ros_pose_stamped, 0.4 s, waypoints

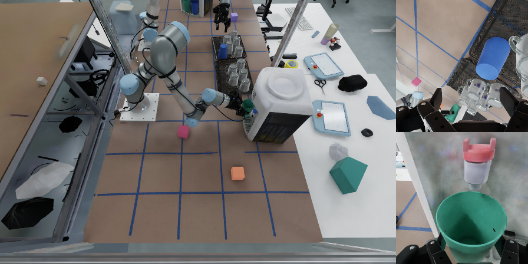R 733 -459 98, 84 6 -53, 8 -100 0, 71. L 602 211 203, -11 -66 -74, 81 38 -45, 87. Camera 432 -1123 1004, -2 48 -88, 100 0 -2
right_pose: {position: {x: 0.7330, y: -0.4591, z: 0.0979}, orientation: {x: -0.875, y: -0.034, z: -0.483, w: 0.018}}
right_gripper: {position: 0.0705}
left_pose: {position: {x: 0.6017, y: 0.2109, z: 0.2027}, orientation: {x: 0.444, y: 0.821, z: -0.339, w: 0.117}}
left_gripper: {position: 0.0868}

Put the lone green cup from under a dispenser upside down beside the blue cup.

right_pose: {position: {x: 0.6827, y: -0.4554, z: 0.1117}, orientation: {x: -0.874, y: -0.034, z: -0.484, w: 0.017}}
right_gripper: {position: 0.0306}
left_pose: {position: {x: 0.5884, y: 0.2360, z: 0.2321}, orientation: {x: 0.538, y: 0.644, z: -0.467, w: 0.278}}
left_gripper: {position: 0.0874}
